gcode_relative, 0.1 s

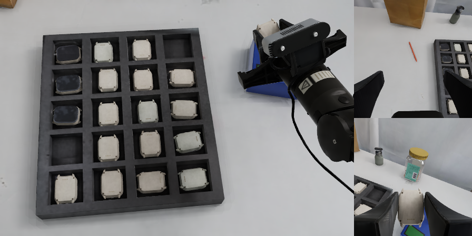R 377 -177 204, 90 27 -33, 35 -92 20, 37. L 215 324 286, 70 8 -71, 12 -99 1, 95. Camera -10 0 724, 41 -5 -91, -1 -100 5

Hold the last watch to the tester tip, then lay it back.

T1 G91 G1 X-0.6 Y29.6 Z0.2 A0.3 B3.3 C3.0 S26.3
T2 G91 G1 X0.0 Y0.0 Z0.0 A0.0 B0.0 C0.0 S94.8
